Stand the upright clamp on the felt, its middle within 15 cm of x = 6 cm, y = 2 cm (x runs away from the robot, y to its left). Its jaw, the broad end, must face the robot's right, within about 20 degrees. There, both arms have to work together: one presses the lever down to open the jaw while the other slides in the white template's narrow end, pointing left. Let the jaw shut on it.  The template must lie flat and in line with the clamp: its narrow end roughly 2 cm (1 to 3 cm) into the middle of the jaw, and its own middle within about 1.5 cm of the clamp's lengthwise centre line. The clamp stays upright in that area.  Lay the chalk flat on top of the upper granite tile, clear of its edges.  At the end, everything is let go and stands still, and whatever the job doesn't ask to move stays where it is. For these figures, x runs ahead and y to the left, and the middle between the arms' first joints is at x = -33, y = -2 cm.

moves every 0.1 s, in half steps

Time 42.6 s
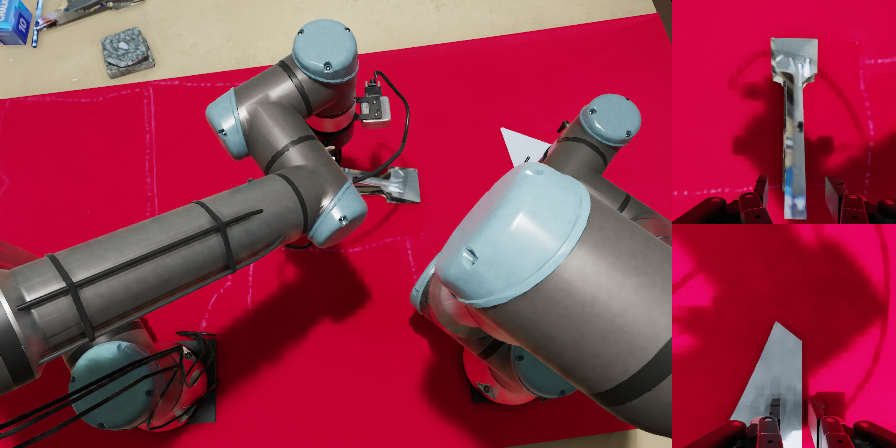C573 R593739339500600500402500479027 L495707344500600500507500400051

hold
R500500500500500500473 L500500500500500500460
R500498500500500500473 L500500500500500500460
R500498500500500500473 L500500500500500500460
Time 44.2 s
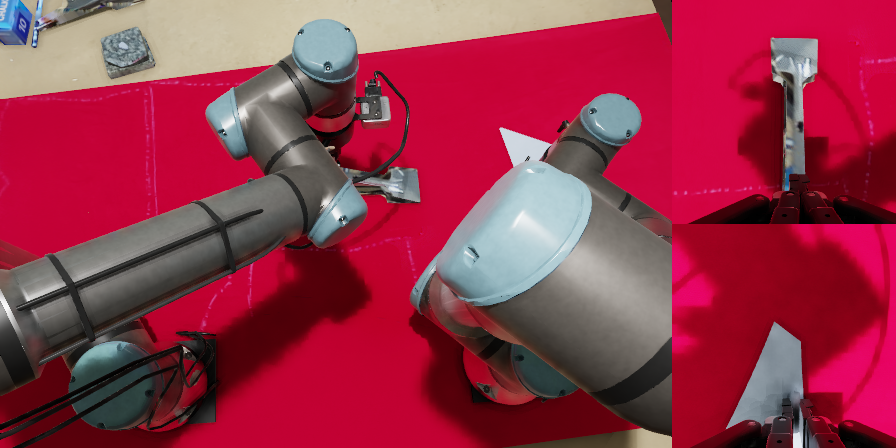C573 R593739339500600500402500479009 L495707344500600500507500400001

R500448500
R498448498
R498458498
R498474498
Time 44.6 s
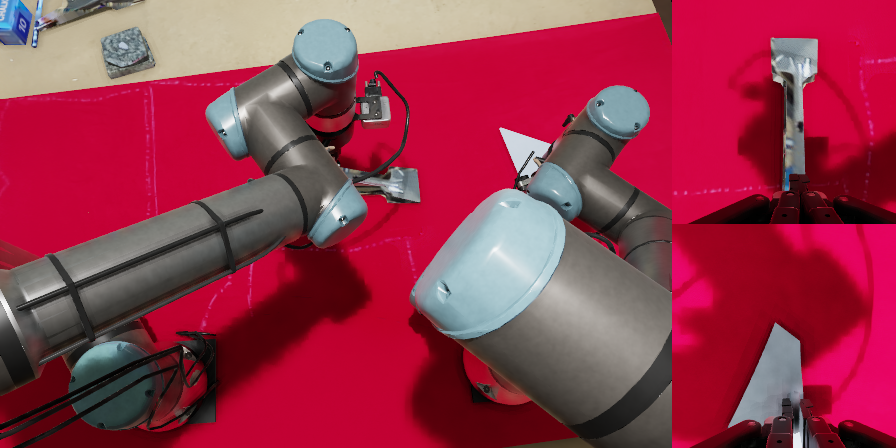C573 R593734339500600500402500479009 L495707344500600500507500400001

R498486498
R500494500
R500498500
hold
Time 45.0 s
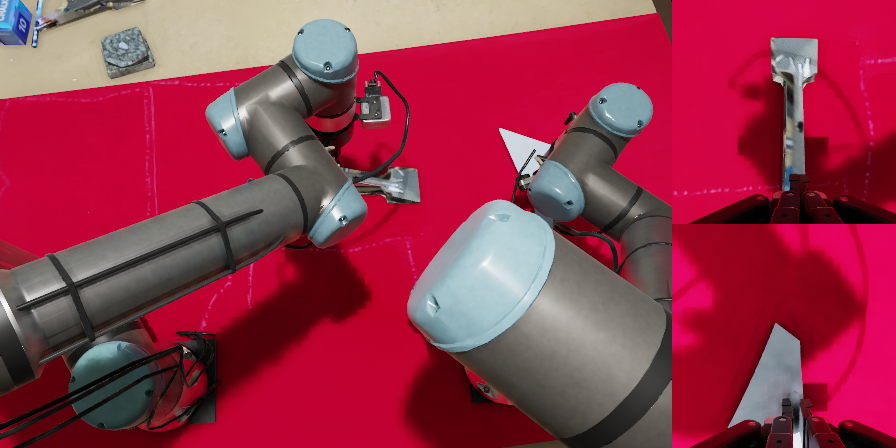C573 R593733339500600500402500479009 L495707344500600500507500400001

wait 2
R500502500
R498502502500504500492
R494502503500508500492
R489500507500516500492
R483500510500522500492
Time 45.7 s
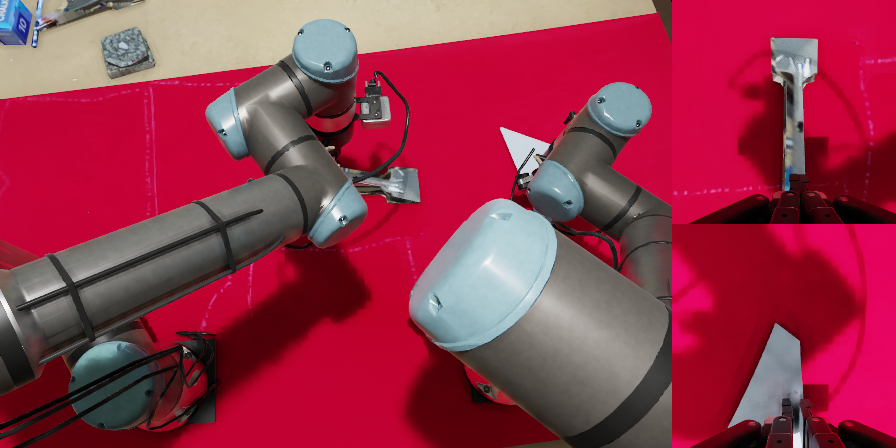C573 R592733339500600500402500482009 L495707344500600500507500400001

R478498513500530500492
R474498517500536500492
R469498518500542500492
R465498522500546500492
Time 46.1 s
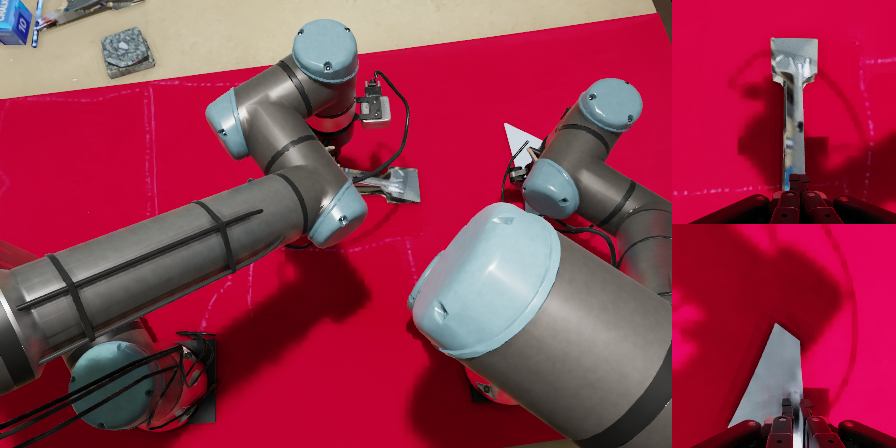C573 R589733341500600500400500496009 L495707344500600500507500400001

R463498523500552500492
R458498525500556500492
R454498524500560500492
R452498526500562500492
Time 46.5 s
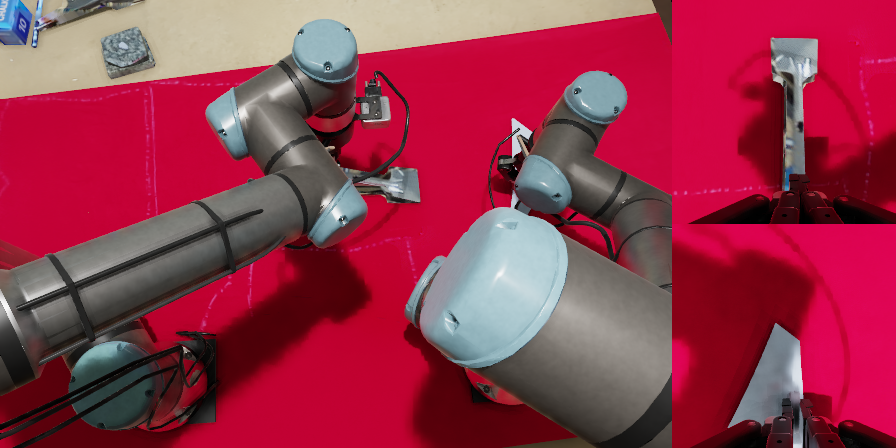C573 R585733343500600500401500516009 L495707344500600500507500400001

R448498526500564500492
R446498525500566500492
R444498525500568500492
R442498525500568500492
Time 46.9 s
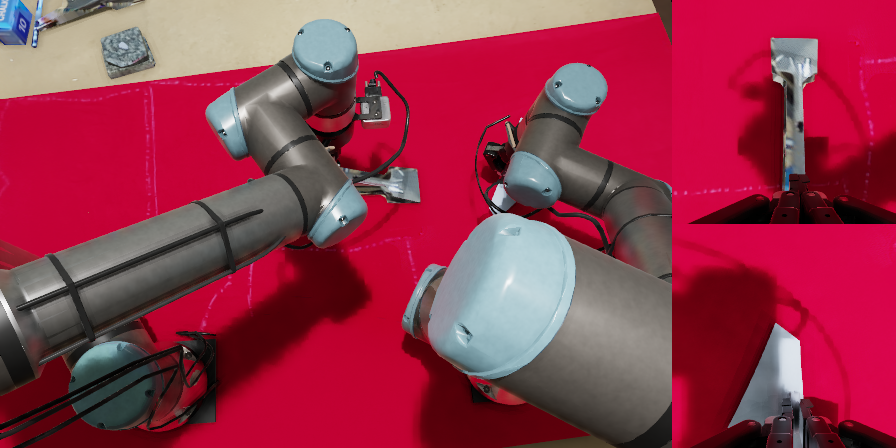C573 R578733347500600500411500545009 L495707344500600500507500400001

R443498523500568500492
R443498523500568500492
R443498521500566500492
R443500519500564500492
